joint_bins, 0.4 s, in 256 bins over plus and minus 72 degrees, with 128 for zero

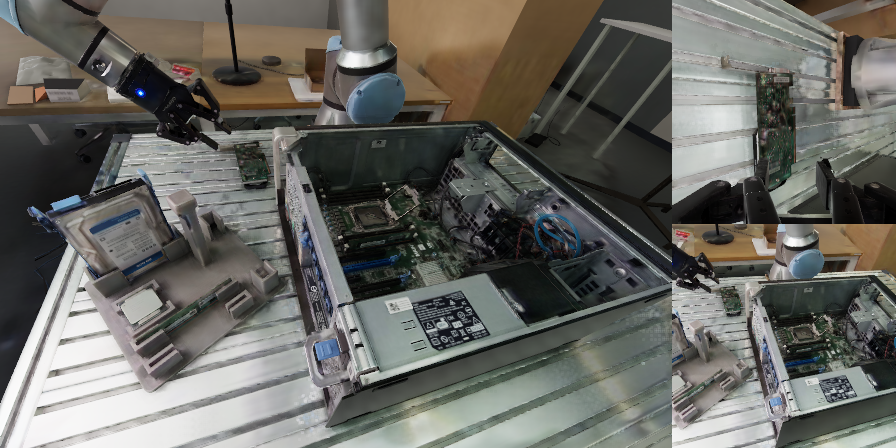R joints -2 -74 112 -84 -92 -90, 314 118 97, -71 0 -71, -71 0 71, 42. Camera 270 684 415, -28 -63 -72, -95 29 12

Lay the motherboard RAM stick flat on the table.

126 103 133 133 138 159 121
